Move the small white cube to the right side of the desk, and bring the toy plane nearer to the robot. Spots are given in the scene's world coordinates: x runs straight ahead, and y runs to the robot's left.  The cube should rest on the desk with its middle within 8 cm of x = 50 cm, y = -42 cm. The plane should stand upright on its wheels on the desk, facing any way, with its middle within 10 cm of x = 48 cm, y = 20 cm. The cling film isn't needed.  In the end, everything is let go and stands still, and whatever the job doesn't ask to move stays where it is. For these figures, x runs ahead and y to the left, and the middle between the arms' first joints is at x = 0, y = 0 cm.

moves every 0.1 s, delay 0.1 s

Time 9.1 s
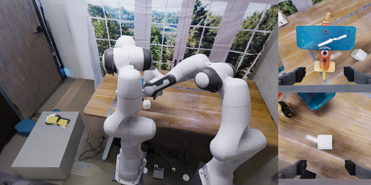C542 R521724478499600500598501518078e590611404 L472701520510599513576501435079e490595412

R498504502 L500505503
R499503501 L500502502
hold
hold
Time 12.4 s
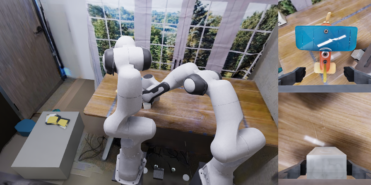C542 R519747487500600500599500517066e584629415 L472703521512599512576499435079e490596414

R499499501500500500486
R500499500500500500486
R501499499500500500493
R501499499500500500486
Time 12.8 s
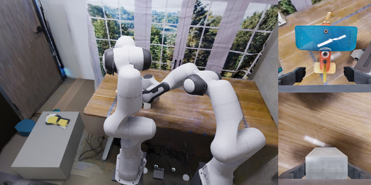C542 R518748488500600500599500517053e584630416 L472703521512599512576499435079e490596414

R501499499500500500493
R501499499500500500493
R501492499500500500493
R501484499
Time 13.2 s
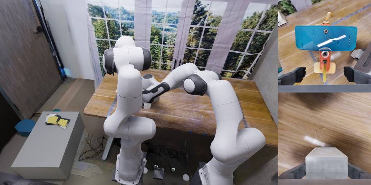C542 R518748488500600500599500517053e584629416 L472703521512599512576499435079e490596413

R507472498
R513460496
R514465494
R514474491
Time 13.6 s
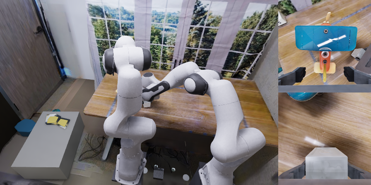C542 R518743490500600502599500517053e584628415 L472703521512599512576499435079e490596413

R511485488497499500490
R508493487496499500490
R507496487496499501490
R506495488496499501490
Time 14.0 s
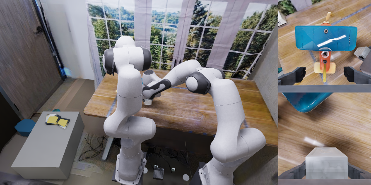C542 R520739490501600502599499517053e586624413 L472703521512599512576499435079e490596413

R505494490497500501490
R504493493
R502494495
R500497497
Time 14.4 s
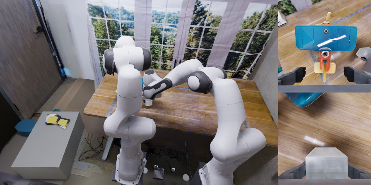C542 R522738487500600500598500517053e587623413 L472703521512599512576499435079e490596413

hold
R499502501
R499503502
R499502502
